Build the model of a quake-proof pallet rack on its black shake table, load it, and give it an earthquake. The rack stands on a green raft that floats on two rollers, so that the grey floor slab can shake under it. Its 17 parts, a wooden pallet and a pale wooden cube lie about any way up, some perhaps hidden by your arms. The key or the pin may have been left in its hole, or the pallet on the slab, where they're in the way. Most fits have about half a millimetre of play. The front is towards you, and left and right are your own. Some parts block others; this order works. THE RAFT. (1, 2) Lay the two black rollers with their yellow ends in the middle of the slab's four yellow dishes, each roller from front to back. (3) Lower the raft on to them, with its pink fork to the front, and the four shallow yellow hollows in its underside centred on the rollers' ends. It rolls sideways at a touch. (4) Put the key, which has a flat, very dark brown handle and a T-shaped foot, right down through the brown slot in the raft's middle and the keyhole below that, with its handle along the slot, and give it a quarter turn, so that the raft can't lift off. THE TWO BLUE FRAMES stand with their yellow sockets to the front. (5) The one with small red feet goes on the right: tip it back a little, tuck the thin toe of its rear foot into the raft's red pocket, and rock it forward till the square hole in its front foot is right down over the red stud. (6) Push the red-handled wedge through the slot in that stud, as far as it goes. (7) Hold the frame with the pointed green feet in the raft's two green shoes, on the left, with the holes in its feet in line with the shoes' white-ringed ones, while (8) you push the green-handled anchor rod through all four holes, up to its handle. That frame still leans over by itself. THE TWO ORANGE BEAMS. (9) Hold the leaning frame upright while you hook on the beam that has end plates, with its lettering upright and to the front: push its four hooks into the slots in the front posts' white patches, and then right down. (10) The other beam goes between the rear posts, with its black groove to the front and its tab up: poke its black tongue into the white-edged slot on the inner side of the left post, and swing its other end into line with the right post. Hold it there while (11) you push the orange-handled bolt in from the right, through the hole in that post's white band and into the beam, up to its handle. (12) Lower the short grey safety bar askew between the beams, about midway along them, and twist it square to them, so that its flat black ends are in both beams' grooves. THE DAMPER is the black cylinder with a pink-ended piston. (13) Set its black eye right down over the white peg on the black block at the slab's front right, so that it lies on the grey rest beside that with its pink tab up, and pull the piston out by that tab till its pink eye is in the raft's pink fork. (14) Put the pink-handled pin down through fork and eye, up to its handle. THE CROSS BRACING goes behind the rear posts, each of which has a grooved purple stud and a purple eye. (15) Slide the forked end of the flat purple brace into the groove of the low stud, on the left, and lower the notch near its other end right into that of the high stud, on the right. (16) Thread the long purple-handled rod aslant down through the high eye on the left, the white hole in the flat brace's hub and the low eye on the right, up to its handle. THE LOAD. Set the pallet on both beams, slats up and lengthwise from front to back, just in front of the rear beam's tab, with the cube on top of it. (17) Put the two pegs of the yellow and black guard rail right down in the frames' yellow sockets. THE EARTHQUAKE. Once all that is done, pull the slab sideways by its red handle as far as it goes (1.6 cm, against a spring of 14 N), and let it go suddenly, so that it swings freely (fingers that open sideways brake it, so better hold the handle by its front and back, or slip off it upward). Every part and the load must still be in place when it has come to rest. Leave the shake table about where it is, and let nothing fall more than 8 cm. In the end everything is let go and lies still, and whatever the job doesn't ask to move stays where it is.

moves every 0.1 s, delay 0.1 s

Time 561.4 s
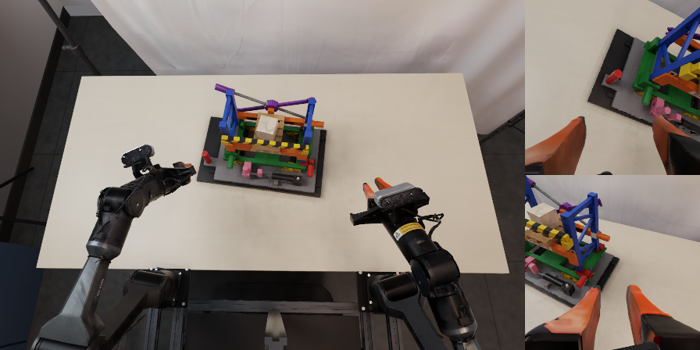C570 R556675305476550583596498529026 L441691318518580557593468515059

L503466480531521519500
L503469481529519517500
L502475484524516515500
L501479486521513513500
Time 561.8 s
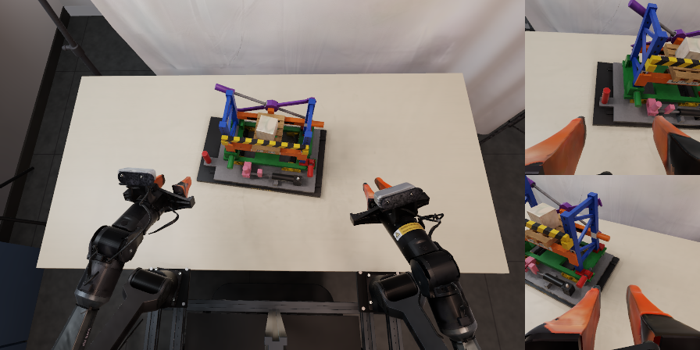C570 R556675305476550583596498529026 L442681310521562575598485484059

L500484491515509510500
L499488495511506508500
L499492499507503505500
L499495501505502503500
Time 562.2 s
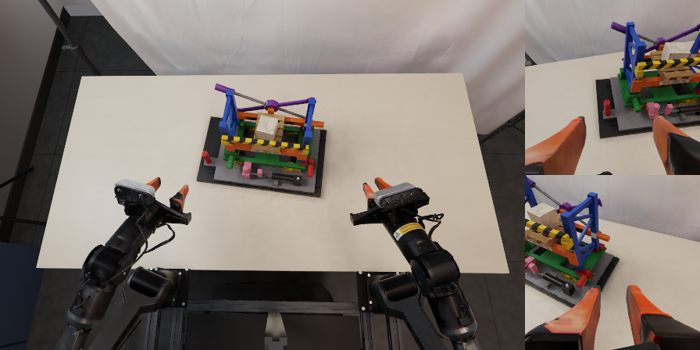C570 R556675305476550583596498529026 L442676306524552582596498473059

L499497503503501502500
L499497503
L500497503
L500496504
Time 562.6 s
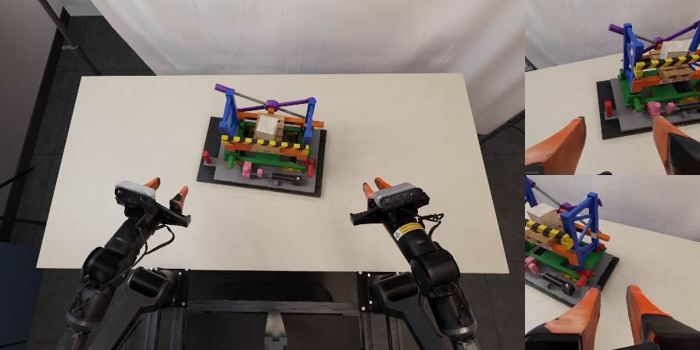C570 R556675305476550583596498529026 L442676306524552582596501471059

L499497503
L499498503
hold
hold
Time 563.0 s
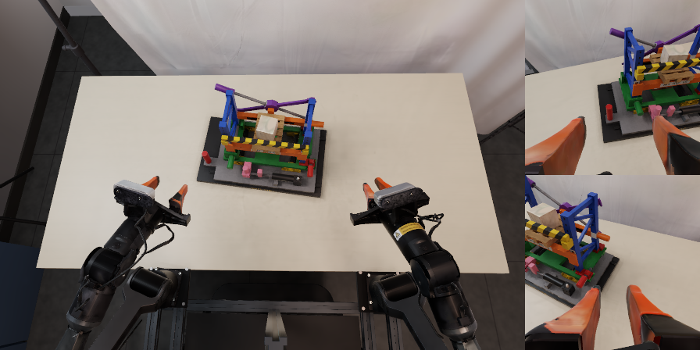C570 R556675305476550583596498529026 L442675306524550583596501471059

hold
hold
hold
hold
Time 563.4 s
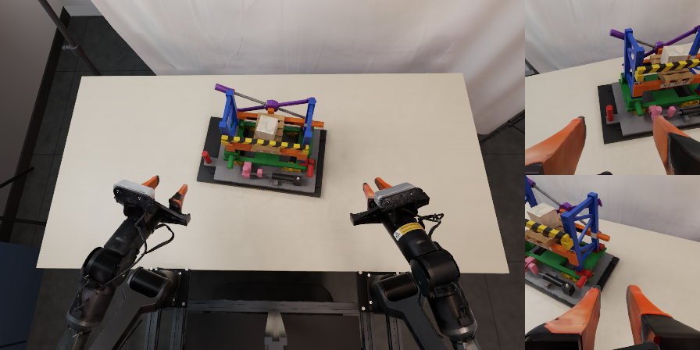C570 R556675305476550583596498529026 L441675306524550583596502471059

hold
hold
hold
hold
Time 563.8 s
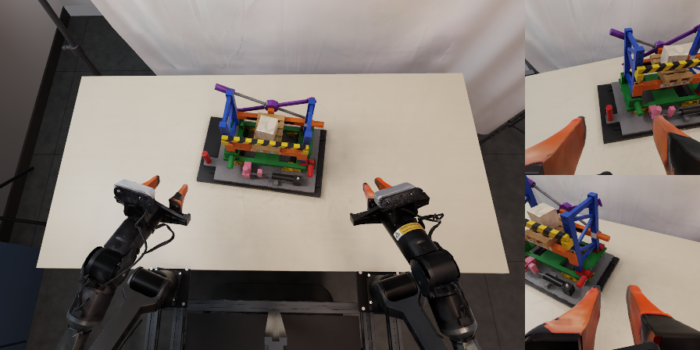C570 R556675305476550583596498529026 L442675306524550583596502471059

hold
hold
hold
hold
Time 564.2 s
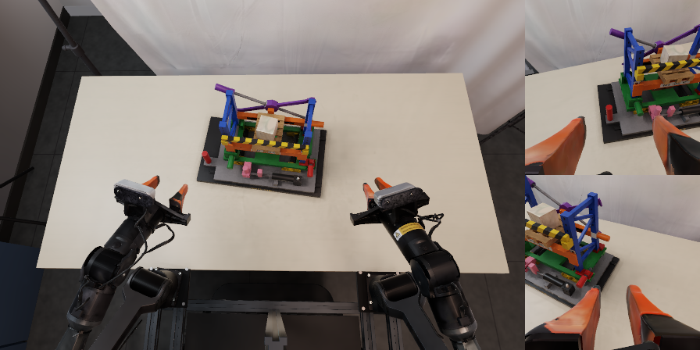C570 R556675305476550583596498529026 L442675306524550583596502471059

done
